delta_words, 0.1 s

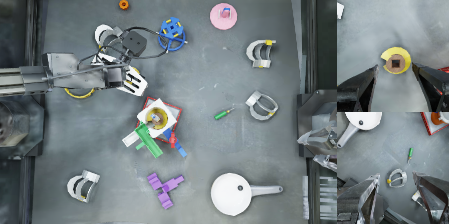R 287 474 -47, -43 89 -11, -68 -24 69, 49. L -113 685 145, 14 96 23, 85 0 -53, 49. Camera 721, 0 100 6, 100 0 0

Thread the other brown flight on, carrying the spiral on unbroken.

R up 3 near 1 tipaway 0 open 1 L left 3 down 13 away 3 tipleft 1 open 1
